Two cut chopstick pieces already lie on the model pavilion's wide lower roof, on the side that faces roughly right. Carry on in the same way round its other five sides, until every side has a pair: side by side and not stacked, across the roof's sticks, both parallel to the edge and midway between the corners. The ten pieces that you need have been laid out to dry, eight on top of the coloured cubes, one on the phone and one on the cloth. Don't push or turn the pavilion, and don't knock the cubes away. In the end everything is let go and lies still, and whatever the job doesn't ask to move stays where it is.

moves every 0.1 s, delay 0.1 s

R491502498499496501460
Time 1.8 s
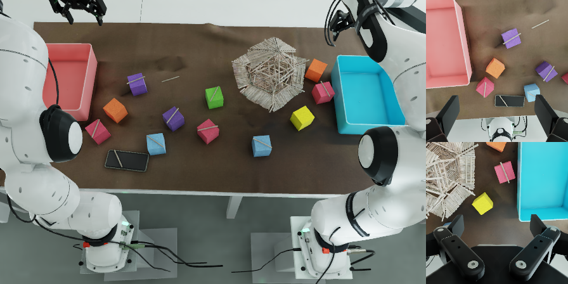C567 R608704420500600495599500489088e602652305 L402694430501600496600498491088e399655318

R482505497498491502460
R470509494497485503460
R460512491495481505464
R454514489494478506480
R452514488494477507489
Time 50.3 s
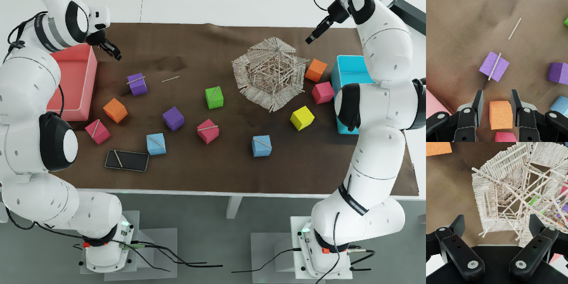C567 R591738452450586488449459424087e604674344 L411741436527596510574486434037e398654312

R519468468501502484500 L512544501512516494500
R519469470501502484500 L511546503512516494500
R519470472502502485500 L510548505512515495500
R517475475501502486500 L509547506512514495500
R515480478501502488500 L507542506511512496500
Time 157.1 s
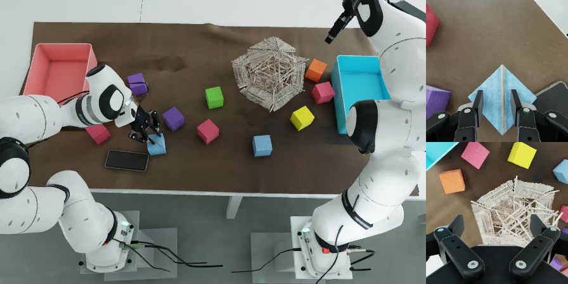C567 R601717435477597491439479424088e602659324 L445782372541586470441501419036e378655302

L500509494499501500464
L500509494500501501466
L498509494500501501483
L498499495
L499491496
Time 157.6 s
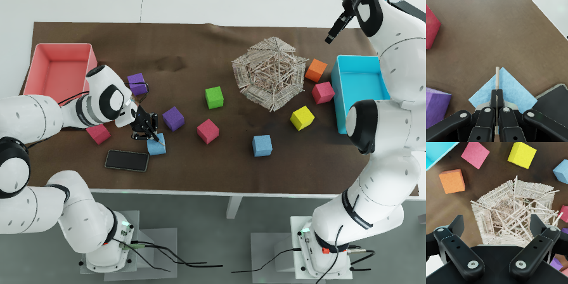C567 R601717435477597491439479424088e602659324 L446781371542586470441501419003e378655301

L508480497501498503500
L518470499503495505497
L528466503505492506497
L533464508507489506497
L535467511508488506497
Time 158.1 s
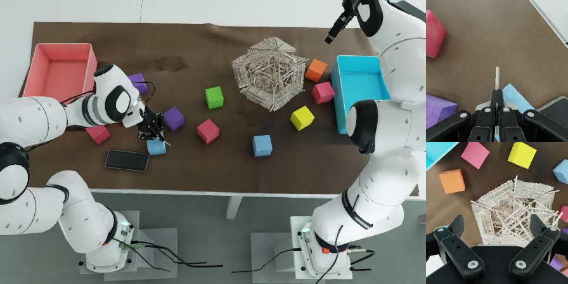C567 R601717435477597491439479424088e602659324 L453778370540588473444500417003e379655300

L535470512508487506497
L536472512508487506497
L538473513508487506497
L539473514508486506497
L540475515508486506497
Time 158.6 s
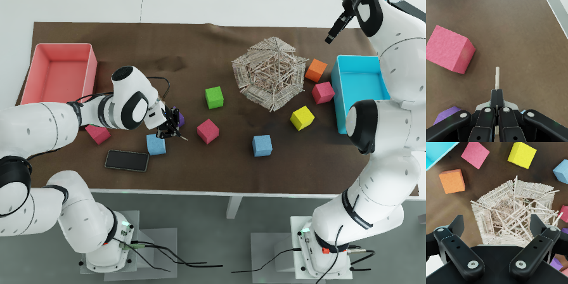C567 R601717435477597491439479424088e602659324 L470770372537592488458505409003e382654297

L541477517509486507497
L541479518509487507497
L542480519509487507497
L542481521508486506497
L542481522509486506497
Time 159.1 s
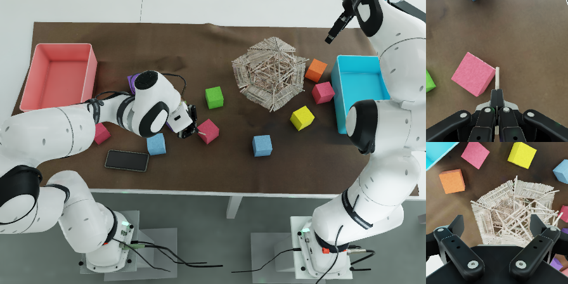C567 R601717435477597491439479424088e602659324 L485765373534594501471511405003e388653297

L541481523509486505497
L542480523509485505497
L542479523509485504497
L543479523510485504497
L544479523510485503497
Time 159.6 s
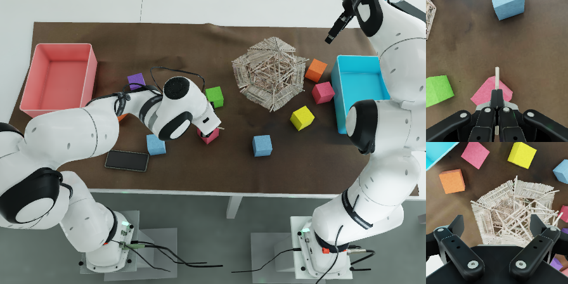C567 R601717435477597491439479424088e602659324 L502760375529595515486520403003e399652299

L544479524510485502497
L545479524510485501497
L545479526510485501497
L545480526510485501497
L544480528510485501497
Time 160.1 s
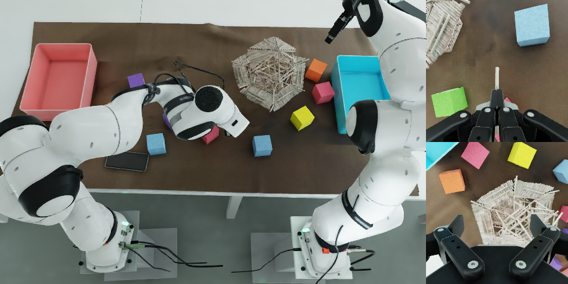C567 R601717435477597491439479424088e602659324 L519756378525592529501530405003e409653303

L543481529511485501497
L543481531511484501497
L544482532512484500497
L544483534512484500497
L545484535512484499497
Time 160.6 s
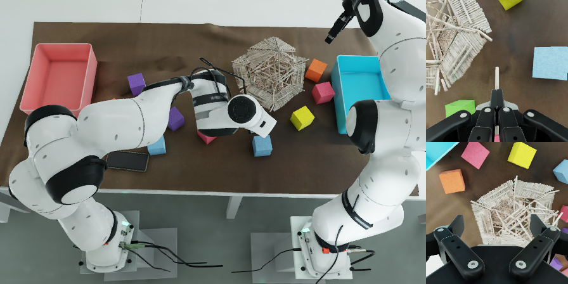C567 R601717435477597491439479424088e602659324 L535753382521588542515540409003e421657310

L545486537513484498497
L545487539513484498497
L543489541514484497497
L542490544514484497497
L540491546514484496497
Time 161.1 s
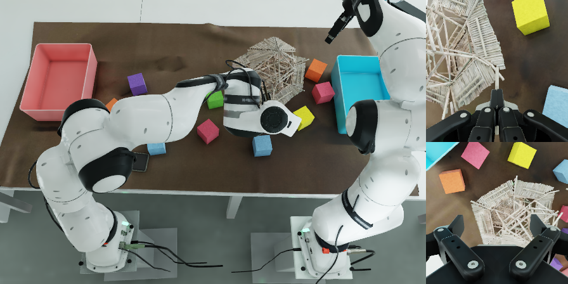C567 R601717435477597491439479424088e602659324 L552754389516583554528549417003e435664317

L538491547514484496497
L527488540512487496497
L523487539512489496497
L519486537512489496497
L513483534511490497497
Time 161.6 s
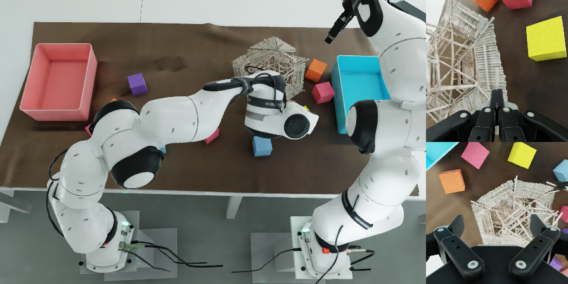C567 R601717435477597491439479424088e602659324 L564758396512577563538555426003e447674322

L511484531510491497497
L510484530509491497497
L507484529509491497497
L505485527509492497497
L502486526508493498497
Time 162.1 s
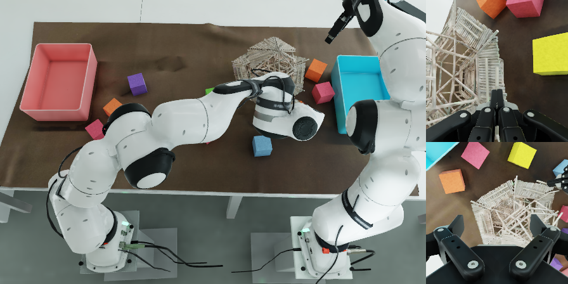C567 R601717435477597491439479424088e602659324 L569761400511574567542557430003e453680323

L500487524508493498497
L499484523508493498497
L497484522507493498497
L496484522507494498497
L495484521507494498497
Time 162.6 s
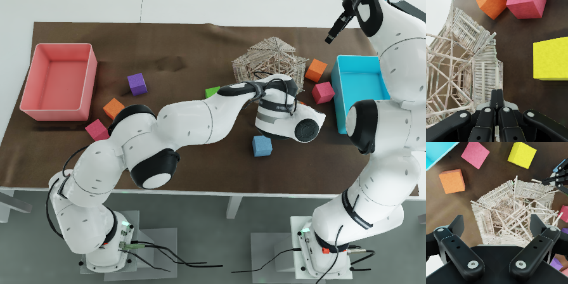C567 R601717435477597491439479424088e602659324 L571764402510573568544558431003e455682324

L495482521507494498497
L496480520507495498497
L497479519507495498497
L497478519506495498497
L497479519506495498497
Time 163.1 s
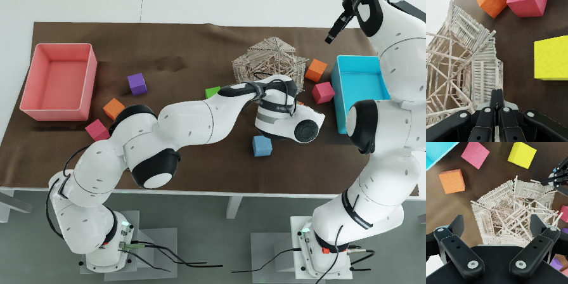C567 R601717435477597491439479424088e602659324 L570764403509572569544559432003e456683324

L497482516505495498497
L497488511503497499497
L498495506
L499500502
L499502501
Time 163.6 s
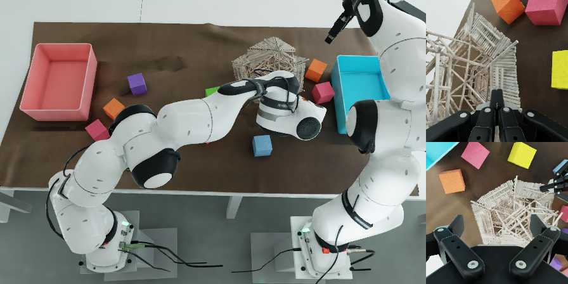C567 R601717435477597491439479424088e602659324 L570759407508569572548561437003e456683324

L500503500
L500502500
hold
hold
hold
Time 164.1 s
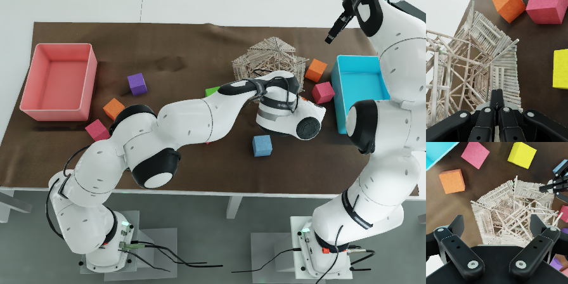C567 R601717435477597491439479424088e602659324 L570759407507569572548561437003e456683325

hold
L501505499
L501511499
L500514500
L501515500
L501512499
L502508499
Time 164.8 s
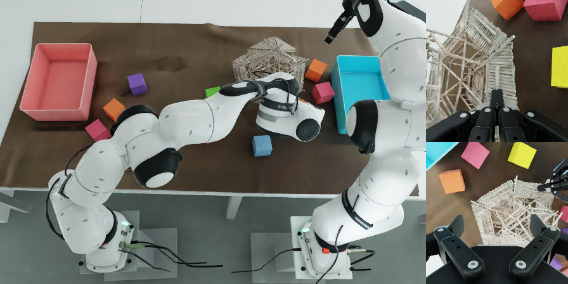C567 R601717435477597491439479424088e602659324 L569763407506569572547562437003e456684325

L502504499500501498514
L502502499500501498507
L503496493500501498507
L504492486500501499495
L506482478
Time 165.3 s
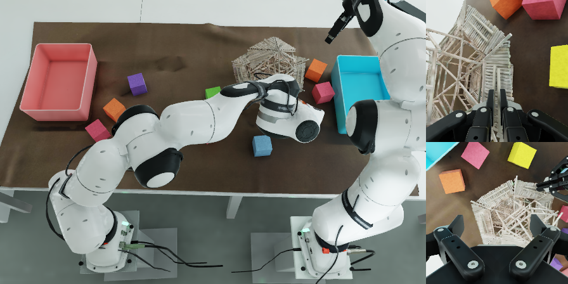C567 R601717435477597491439479424088e602659324 L570764406507569572548561437010e457684325

L507473472
L506464470501499500540
L504460470501499500540
L503462474500499501540
L502467478499499501540
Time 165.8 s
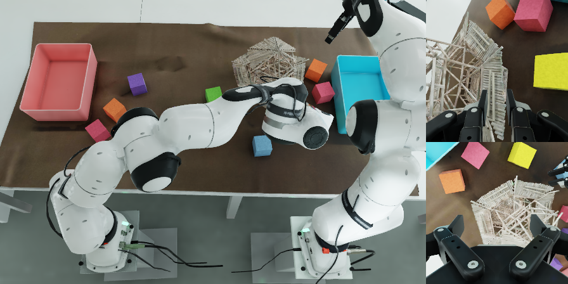C567 R601717435477597491439479424088e602659324 L575753398509567573548561438038e456682322

L500474482498499501540
L500479484497500502537
L499483486497500502524
L499485486497500503512
L498486487497500503500
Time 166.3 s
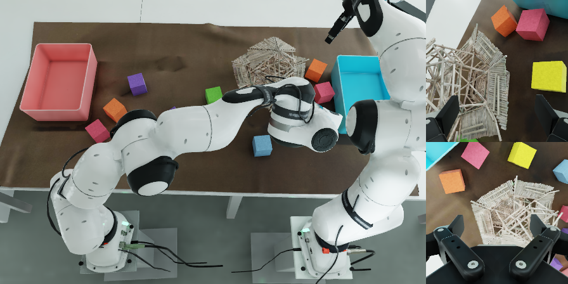C567 R601717435477597491439479424088e602659324 L577745394509567574550561439088e456681320

L498487486497500503500
L497491488497501502500
L496495490497501502500
L495498491497501502500
L495499492497500502500
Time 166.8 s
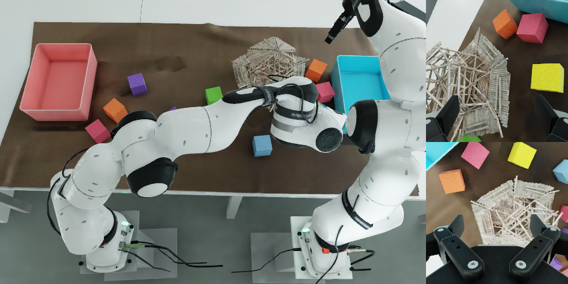C567 R601717435477597491439479424088e602659324 L578742393509567574550561439088e456681319

L495499492497500502500
L495499492497500502500
L495498493498501502500
L495497495
L496498498
L496501499
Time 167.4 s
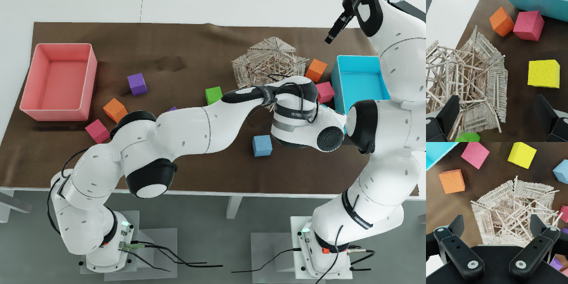C567 R601717435477597491439479424088e602659324 L577741391509569572548560437088e456680318

L496503500
L497503500
L498502500
hold
hold
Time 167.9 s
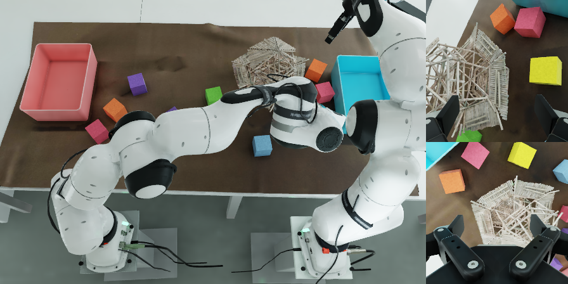C567 R601717435477597491439479424088e602659324 L576742391507569572548561437088e456680318

L502499500
L502500500
L502500500
L502501500
L502501500
hold
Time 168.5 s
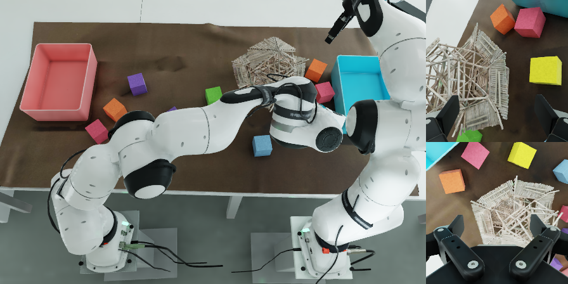C567 R601717435477597491439479424088e602659324 L576741391508569572548561437088e455679318

hold
hold
hold
hold
hold
hold
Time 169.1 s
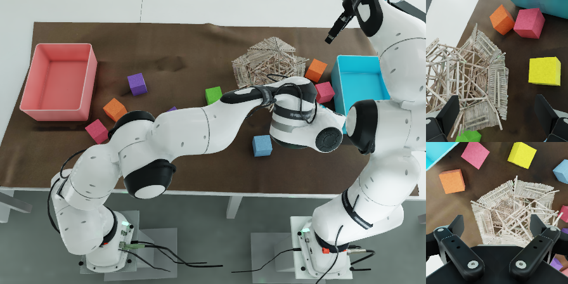C567 R601717435477597491439479424088e602659324 L576742391508569572548561437088e455679318

hold
hold
hold
hold
hold
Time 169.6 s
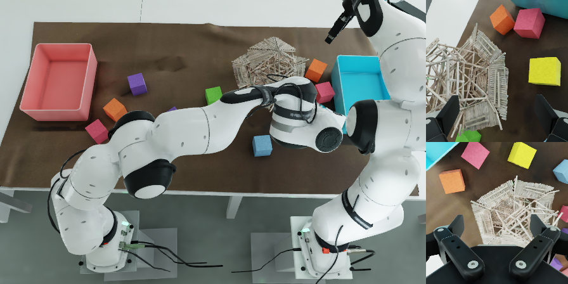C567 R601717435477597491439479424088e602659324 L576742391508569572548561437088e455679318

hold
hold
hold
hold
hold
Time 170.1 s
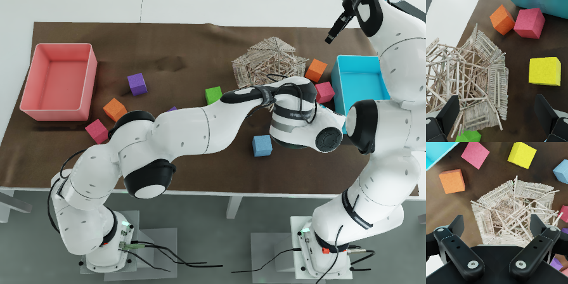C567 R601717435477597491439479424088e602659324 L576742391508569572548561437088e455679318

done
